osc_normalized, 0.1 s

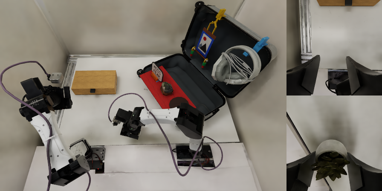R 115 31 39, 5 21 -98, 97 -23 0, 60. L 191 369 278, 67 3 -74, 4 -100 -1, 54. Camera -180 5 950, 52 -2 -86, -2 -100 2

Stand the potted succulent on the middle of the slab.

[0.047, -0.062, 0.096, 0.017, 0.016, -0.080, 0.55, 0.000, 0.000, 0.000, 0.000, 0.000, 0.000, -0.27]
